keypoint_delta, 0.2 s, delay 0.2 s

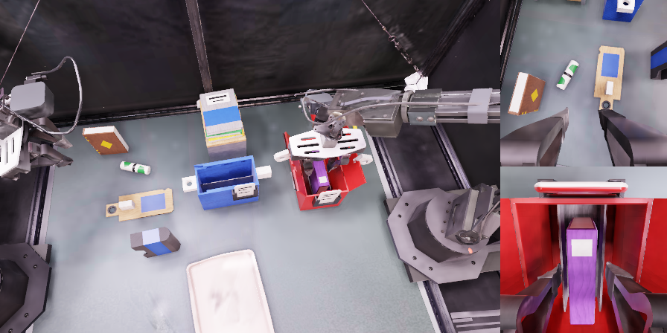R 152 652 312, 0 100 -1, -99 0 -14, 42. L -351 532 290, 40 91 13, 30 0 -95, 27. Camera 732, 0 90 44, 100 0 0

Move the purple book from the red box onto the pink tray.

R500500501473500495529501503 L500500500
